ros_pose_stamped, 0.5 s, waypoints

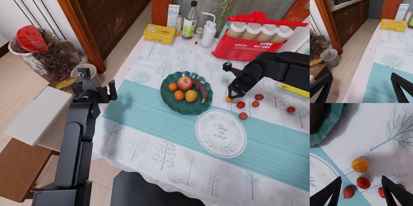R 562 -336 65, 0 0 -100, 66 -75 0, 67. L 559 235 140, 94 0 -34, 0 -100 0, 99. Base. Camera 217 23 568, 50 0 -87, 0 -100 0
right_pose: {position: {x: 0.5622, y: -0.3364, z: 0.0654}, orientation: {x: 0.936, y: 0.352, z: 0.001, w: 0.002}}
right_gripper: {position: 0.0670}
left_pose: {position: {x: 0.5592, y: 0.2349, z: 0.1402}, orientation: {x: -0.819, y: -0.002, z: -0.573, w: 0.000}}
left_gripper: {position: 0.0989}
base: {forward: 0.0000, left: 0.0000, turn_left: 0.000}

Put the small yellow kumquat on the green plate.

right_pose: {position: {x: 0.5615, y: -0.3301, z: 0.0285}, orientation: {x: 0.947, y: 0.321, z: -0.002, w: 0.000}}
right_gripper: {position: 0.0674}
left_pose: {position: {x: 0.5598, y: 0.2339, z: 0.1403}, orientation: {x: -0.818, y: -0.001, z: -0.575, w: -0.001}}
base: {forward: 0.0000, left: 0.0000, turn_left: 0.001}
